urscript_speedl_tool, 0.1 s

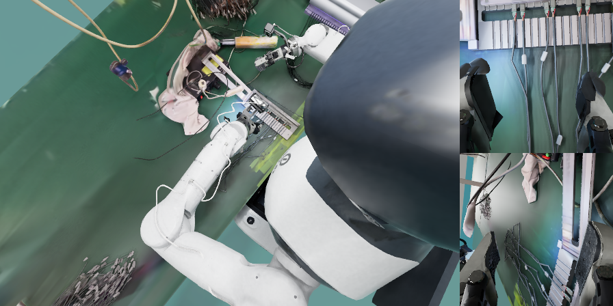R 112 804 532, -92 29 -28, 14 88 45, 68. L 99 810 287, 45 71 55, 74 6 -67, 66. Camera 940, -1 99 17, 100 1 0

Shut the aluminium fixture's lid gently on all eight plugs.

speedl(in_tool([0.017, 0.114, 0.137, 0.08, 0.01, 0.18]), a=5) # right
rq_move(136) # right
speedl(in_tool([-0.004, 0.065, -0.148, -0.04, 0.56, -0.19]), a=5) # left
rq_move(54) # left
